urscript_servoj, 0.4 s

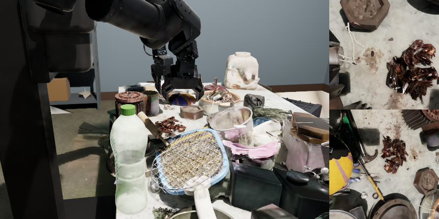R joints -12 -87 34 -126 -33 28 45, 334 -281 202, 9 50 -86, 98 -17 0, 87. L joints -90 28 -116 -114 86 62 14, 338 85 124, 11 -7 -99, -99 -10 -10, 27. Camera 133 -1102 476, 16 92 -34, 99 -17 1
servoj([-0.2091, -1.5157, 0.5999, -2.1938, -0.5844, 0.4881, 0.7812]) # right
rq_move(47) # right
servoj([-1.5698, 0.4895, -2.0207, -1.9845, 1.5083, 1.0868, 0.2373]) # left
rq_move(190) # left

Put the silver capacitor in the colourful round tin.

rq_move(145) # right
servoj([-1.7314, 0.6215, -2.2268, -2.2292, 1.3519, 1.0594, 0.0495]) # left
rq_move(215) # left
